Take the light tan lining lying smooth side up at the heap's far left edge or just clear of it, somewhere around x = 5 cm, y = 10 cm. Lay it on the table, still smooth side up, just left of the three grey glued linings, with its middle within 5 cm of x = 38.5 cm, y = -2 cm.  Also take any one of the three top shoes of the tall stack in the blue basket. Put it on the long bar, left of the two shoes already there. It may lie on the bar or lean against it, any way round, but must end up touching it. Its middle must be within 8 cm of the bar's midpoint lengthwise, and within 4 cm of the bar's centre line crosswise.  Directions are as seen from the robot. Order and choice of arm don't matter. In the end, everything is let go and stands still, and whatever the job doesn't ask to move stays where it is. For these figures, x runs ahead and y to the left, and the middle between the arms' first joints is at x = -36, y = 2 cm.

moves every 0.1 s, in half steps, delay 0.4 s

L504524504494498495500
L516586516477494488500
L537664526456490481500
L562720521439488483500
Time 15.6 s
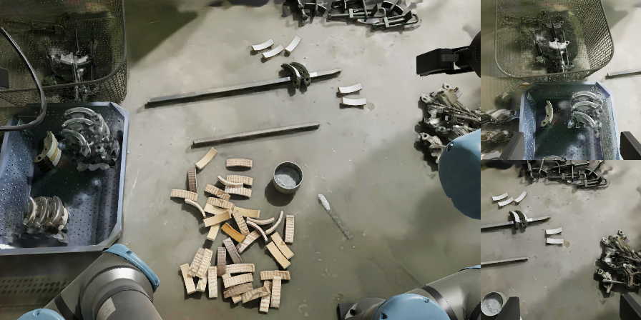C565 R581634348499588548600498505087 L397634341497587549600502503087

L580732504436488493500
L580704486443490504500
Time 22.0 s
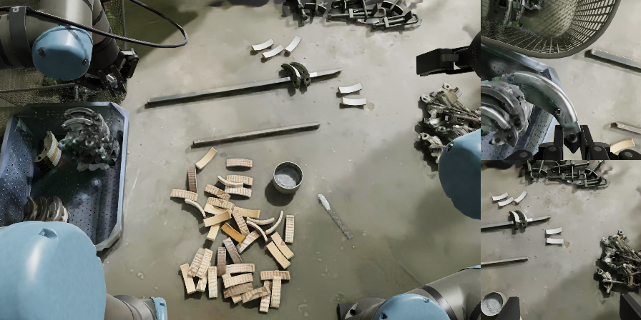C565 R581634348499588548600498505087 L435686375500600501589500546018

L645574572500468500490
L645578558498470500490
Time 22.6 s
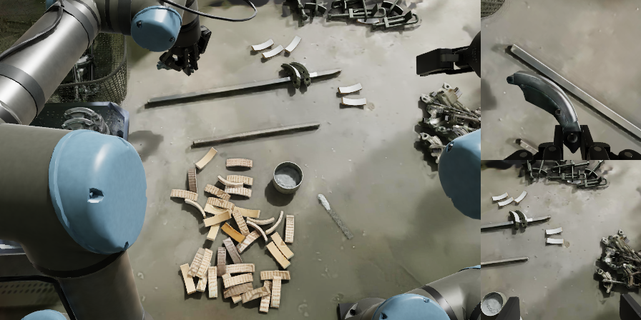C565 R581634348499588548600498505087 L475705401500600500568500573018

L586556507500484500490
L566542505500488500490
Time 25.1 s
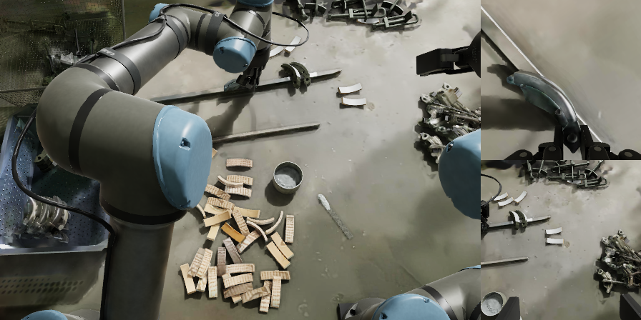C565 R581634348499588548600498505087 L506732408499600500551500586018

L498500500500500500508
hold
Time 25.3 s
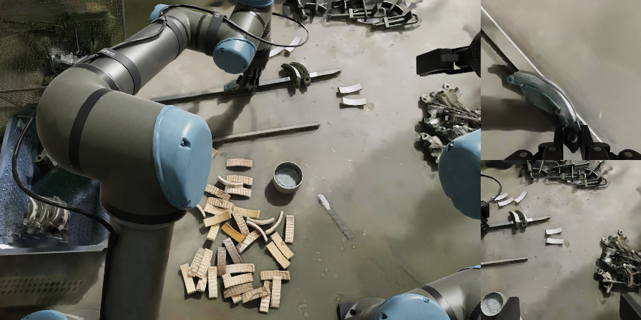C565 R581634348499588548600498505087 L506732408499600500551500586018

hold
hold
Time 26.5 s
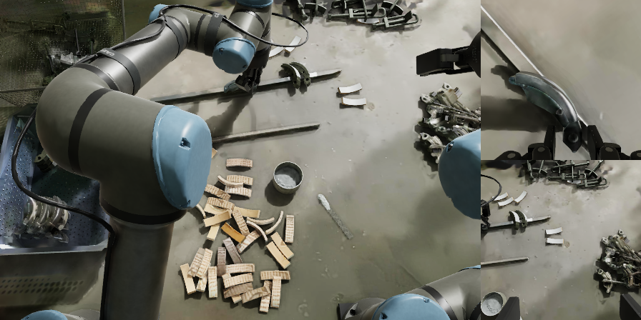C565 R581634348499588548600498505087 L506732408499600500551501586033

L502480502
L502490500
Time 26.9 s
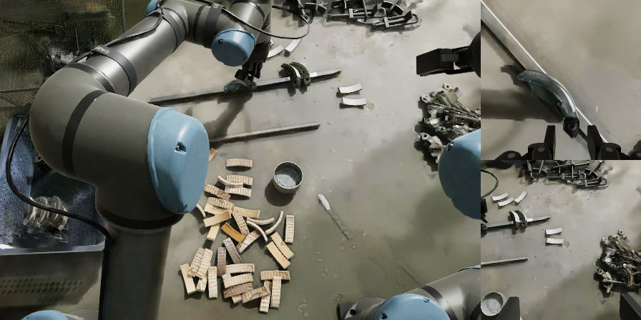C565 R581634348499588548600498505087 L506726408499600500551501586033

hold
hold
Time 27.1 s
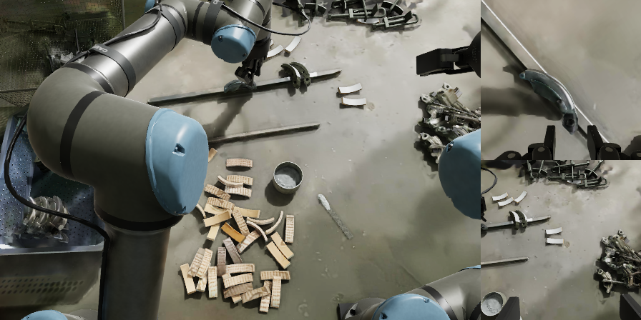C565 R581634348499588548600498505087 L506724408499600500551500586033

L500500498
L496498496500506500500
L491498489500512500500
L488496485500520500500
L482496480500526500500
L476494475500532500500
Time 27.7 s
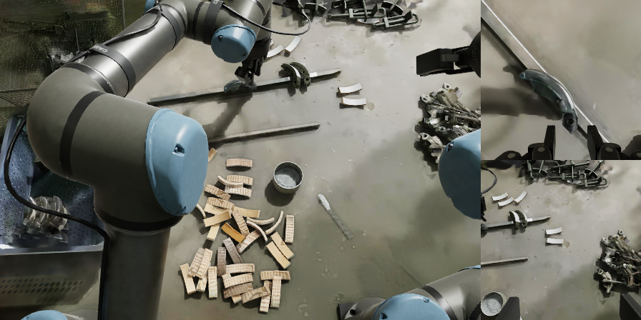C565 R581634348499588548600498505087 L506724408499600500551500586033

L473494469502538498500
L472494463502542498500
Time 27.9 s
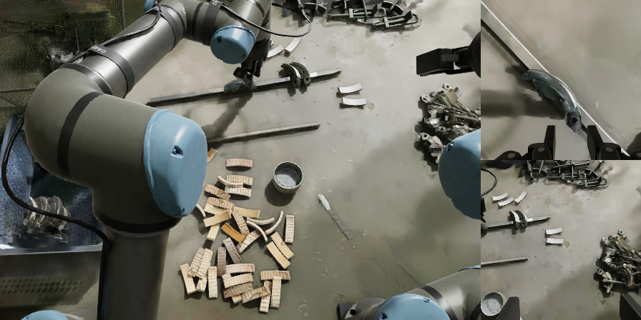C565 R581634348499588548600498505087 L505724407499600500555501584033

L470496459502546500500
L467496454500550500500
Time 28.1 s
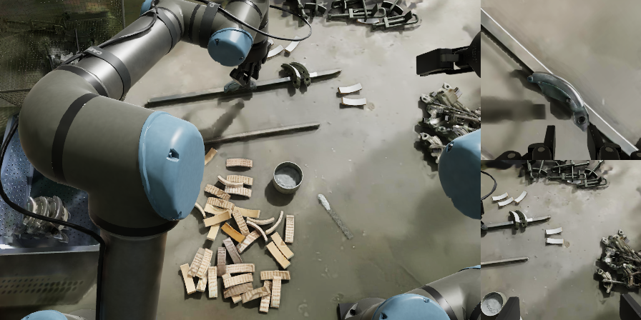C565 R581634348499588548600498505087 L503723404499600500564501577033

L463496450500552500500
L462496446500554500500
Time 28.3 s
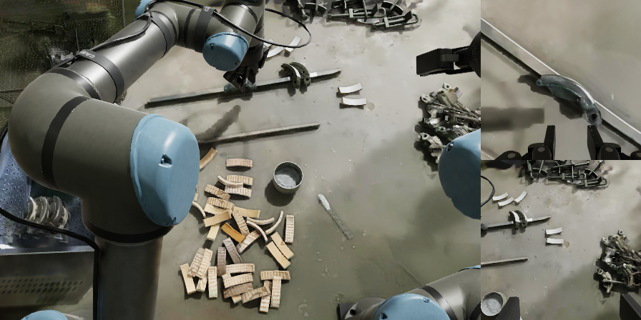C565 R581634348499588548600498505087 L501723402500600500571500570033

L464498444502556500500
L462498442502558500500
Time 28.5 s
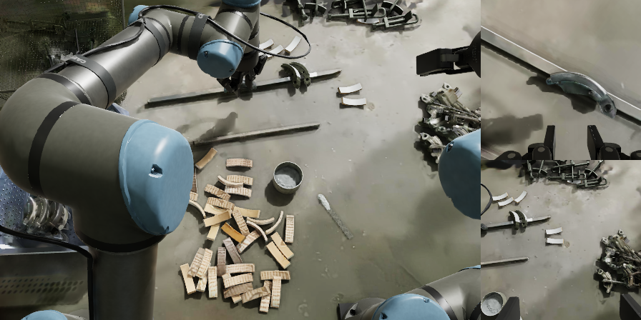C565 R581634348499588548600498505087 L498722396500600500583500555033

L462500438502558500500
L463500436500558500500
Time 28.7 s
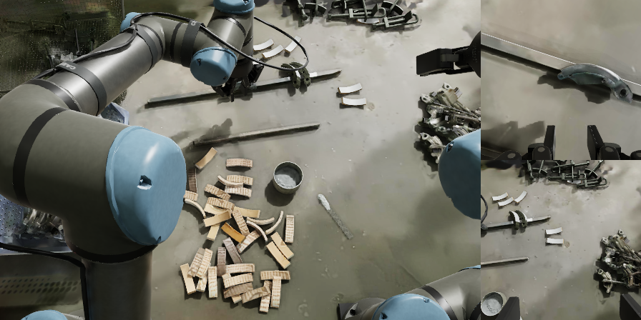C565 R581634348499588548600498505087 L495722393500600500590500544033

L463504436500558502500
L464504438500556502500
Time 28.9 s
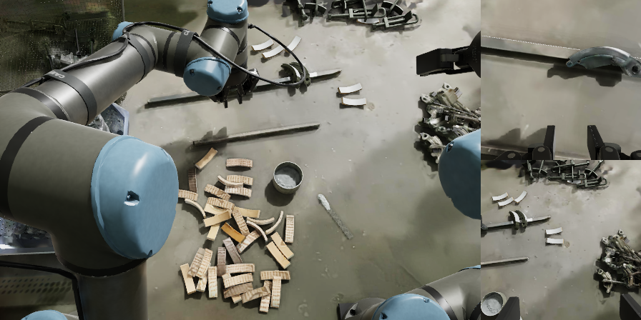C565 R581634348499588548600498505087 L492722387500600501596500527033

L464506438500554500500
L468506440500552500500
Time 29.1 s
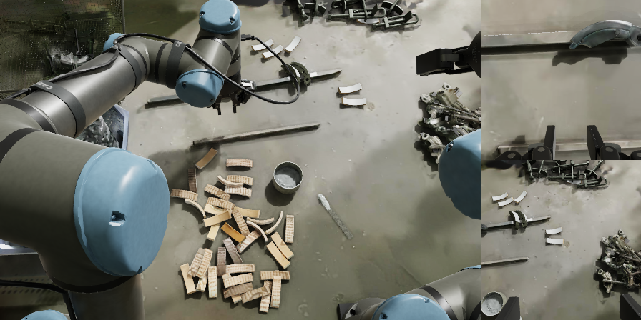C565 R581634348499588548600498505087 L489722381500600501600499508033

L470506441500548500500
L474506445500544502500
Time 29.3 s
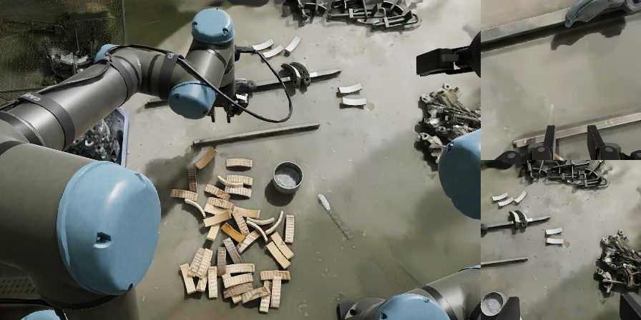C565 R581634348499588548600498505087 L485722375500600500599500490033

L473506449500540500500
L476508457500536500500
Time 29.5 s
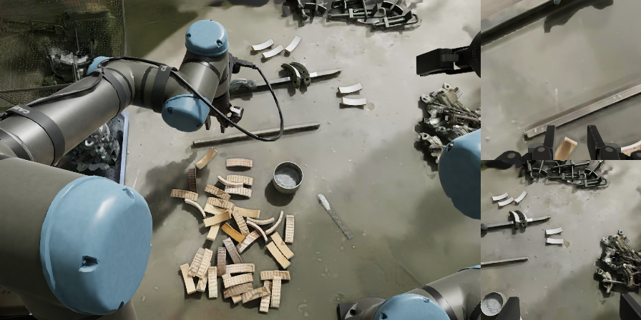C565 R581634348499588548600498505087 L482722369500600500596500473033

L480506462500532500500
L485506470500526500500
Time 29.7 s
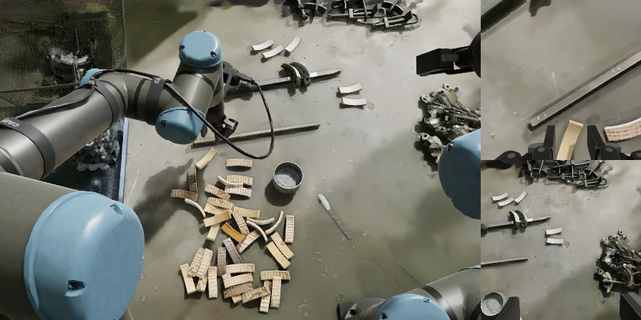C565 R581634348499588548600498505087 L480723364500600500591500458033

L488504479500518500500
L493504487500510500500
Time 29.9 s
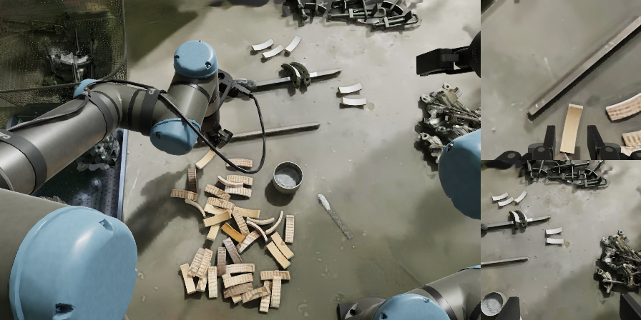C565 R581634348499588548600498505087 L478724359500600500585500447033

L496502496
L498500500
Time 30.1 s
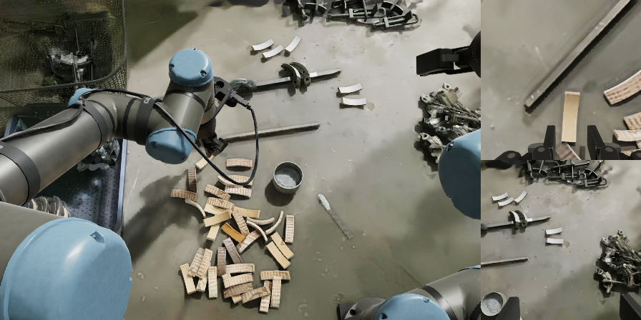C565 R581634348499588548600498505087 L476724356500600500579500439033

hold
hold
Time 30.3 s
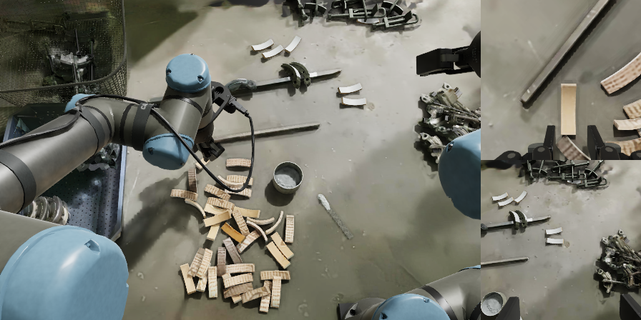C565 R581634348499588548600498505087 L475724354500600500576500435033

hold
hold
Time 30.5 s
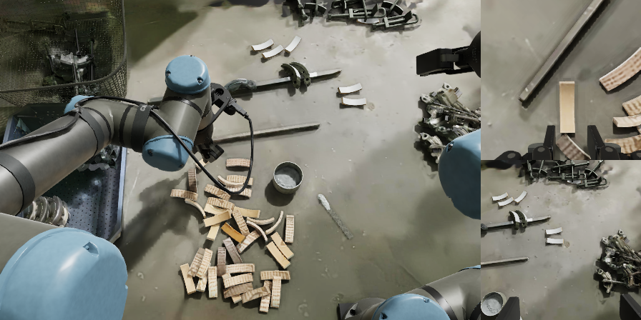C565 R581634348499588548600498505087 L475725353500600500575500434033

L500512502
L501524506
L503534506
L504526504
L502526500
L500528500
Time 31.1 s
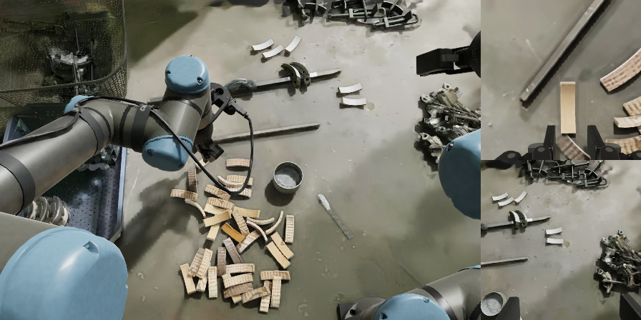C565 R581634348499588548600498505087 L475726354500600500575500434033

L500536498
L500534498
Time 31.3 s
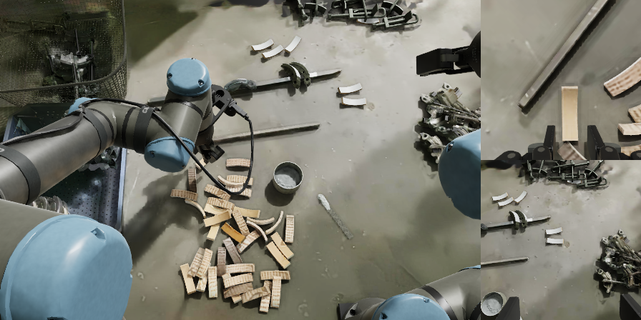C565 R581634348499588548600498505087 L475728354500600500575500434033

L500526498
L500518500
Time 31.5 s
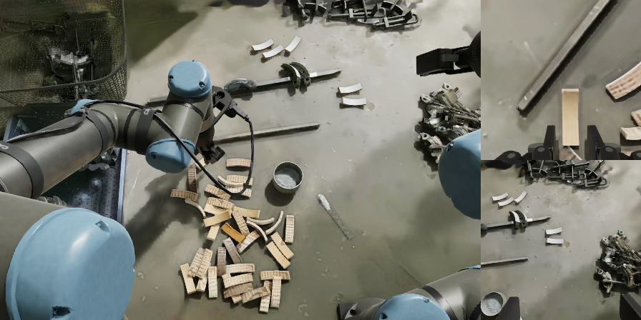C565 R581634348499588548600498505087 L475730355500600500575500434033

L500512500
L500510498
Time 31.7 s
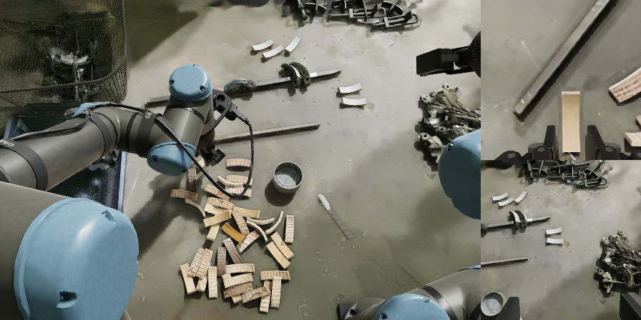C565 R581634348499588548600498505087 L475734354500600500575500434033

L500506498500498500466
L500504498500498500466
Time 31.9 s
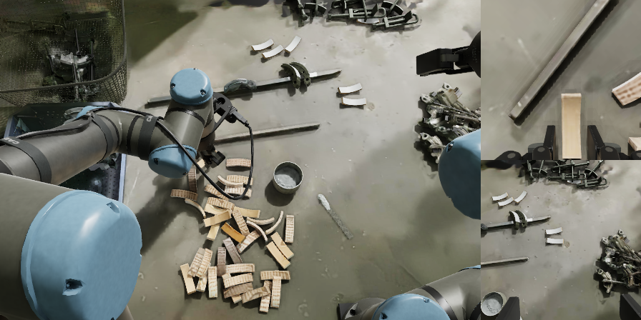C565 R581634348499588548600498505087 L475735355500600500575500434033

L500504500500500500467
L500504498500500500481
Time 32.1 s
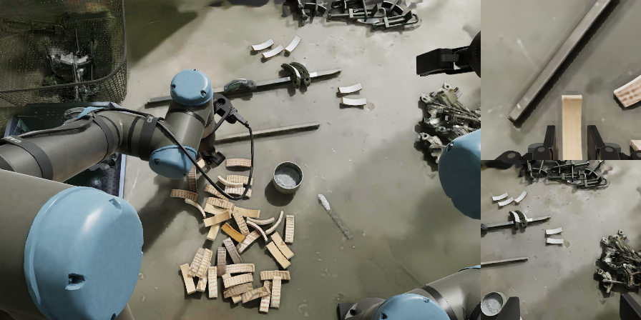C565 R581634348499588548600498505087 L475736355500600500575500434033

L500504498500500500481
L500504498500500500481
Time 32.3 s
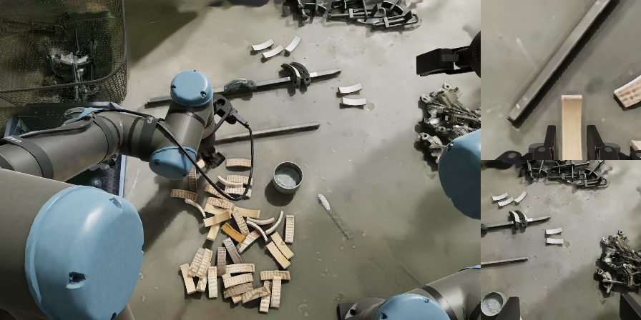C565 R581634348499588548600498505087 L475736354500600500575500434025

L500504498
L500504498
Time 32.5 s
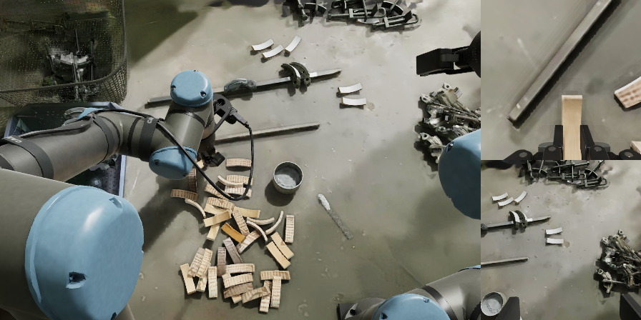C565 R581634348499588548600498505087 L475736355500600500575500434018

L500504496
L500504496
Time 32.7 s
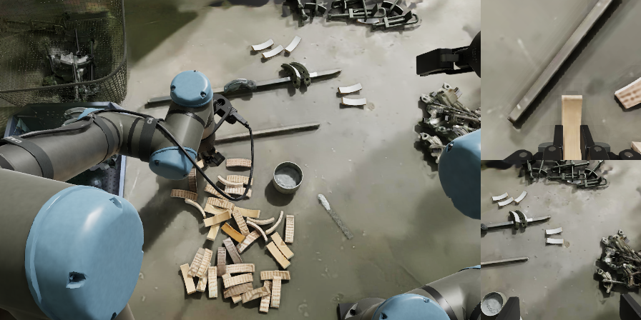C565 R581634348499588548600498505087 L475736355500600501575500434018

L500492496
L500480496
L500468498
L502466502
L502466500
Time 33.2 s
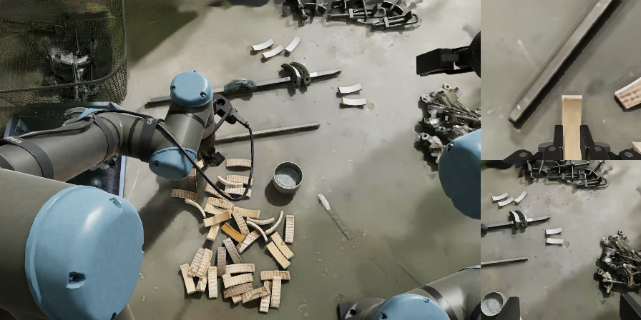C565 R581634348499588548600498505087 L475736355500600501575500434018

L500468500
L500466500
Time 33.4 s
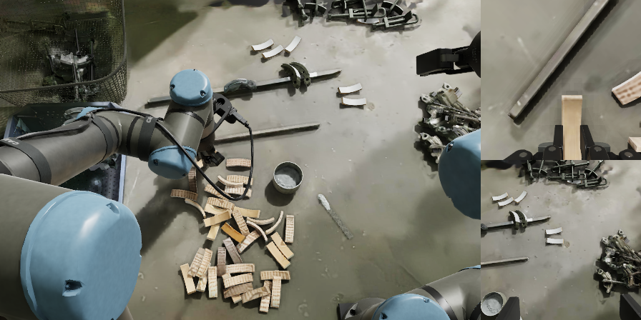C565 R581634348499588548600498505087 L475734354500600500575500434018

L500466500
L502466500
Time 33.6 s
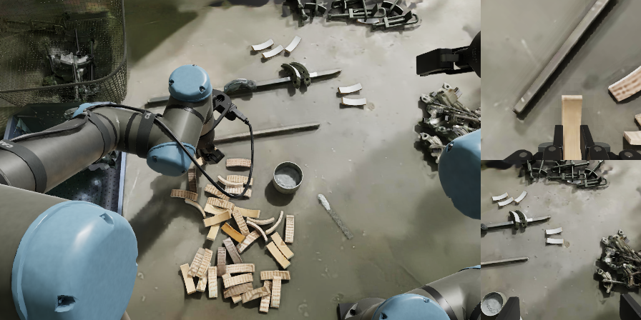C565 R581634348499588548600498505087 L475731354500600500575500434018

L500468500
L502480502
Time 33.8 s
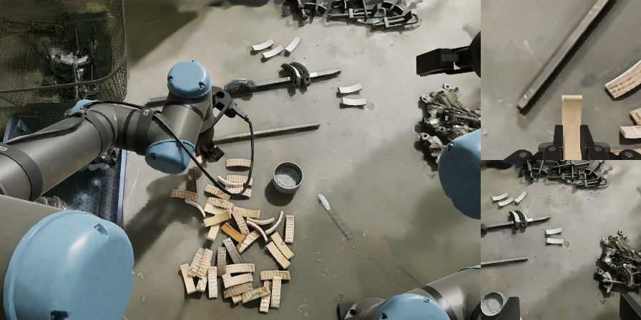C565 R581634348499588548600498505087 L475728354500600500575500434018

L500492500
L500500500
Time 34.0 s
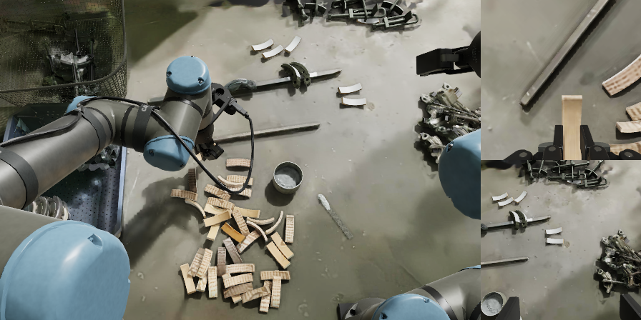C565 R581634348499588548600498505087 L475725354500600500575500434018

hold
hold
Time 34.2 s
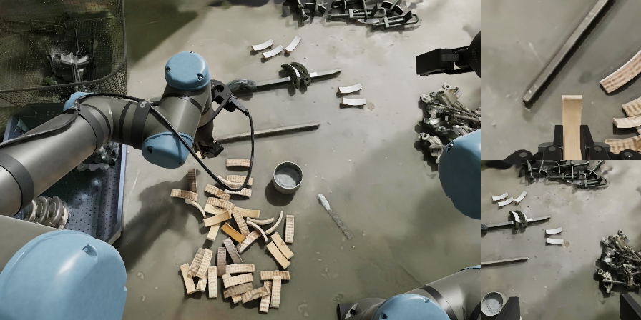C565 R581634348499588548600498505087 L475722354500600500575500434018

hold
L503500506
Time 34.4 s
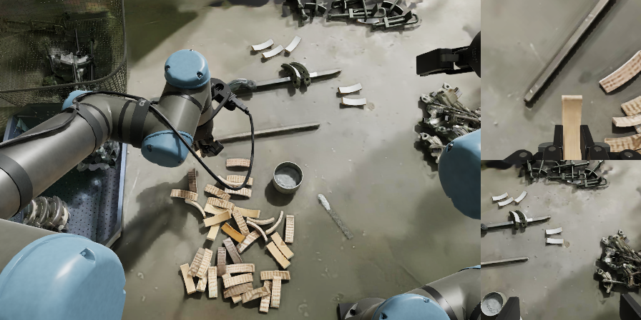C565 R581634348499588548600498505087 L475722354500600500575500434018

L507496527
L514492556
L519488585
L525488607
L529490626
L532494638
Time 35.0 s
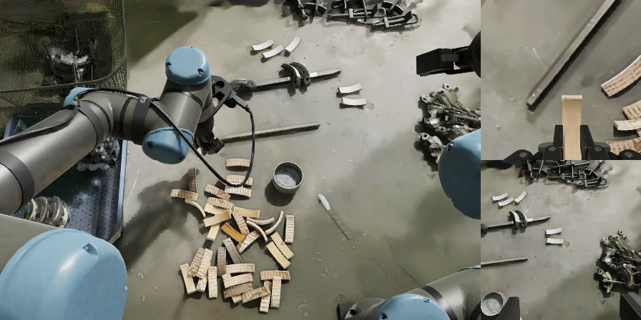C565 R581634348499588548600498505087 L476721357500600501575500434018

L533496646
L532502650
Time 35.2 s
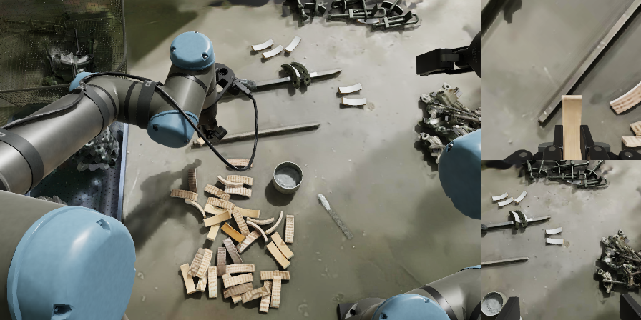C565 R581634348499588548600498505087 L478720366500600501575500434018

L532508648
L531516642
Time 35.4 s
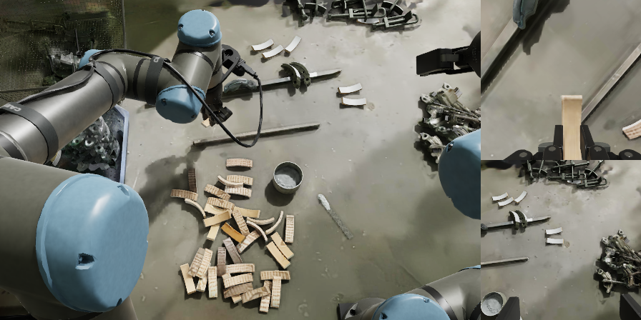C565 R581634348499588548600498505087 L480719377500600501575500434018

L528520630
L524524617
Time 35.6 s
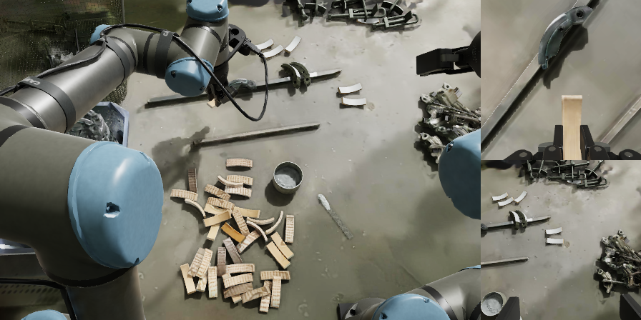C565 R581634348499588548600498505087 L484718391500600501575500434018

L521526603
L517528586
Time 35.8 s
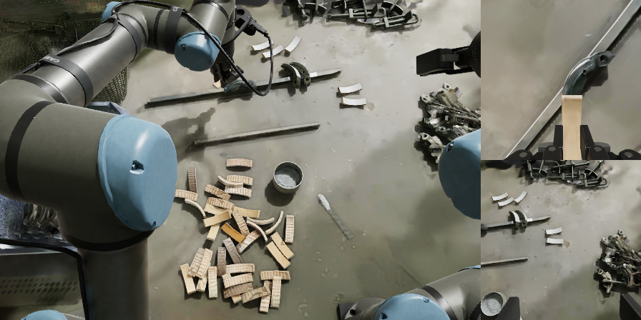C565 R581634348499588548600498505087 L487719405500600501575500434018

L515526568
L509520549
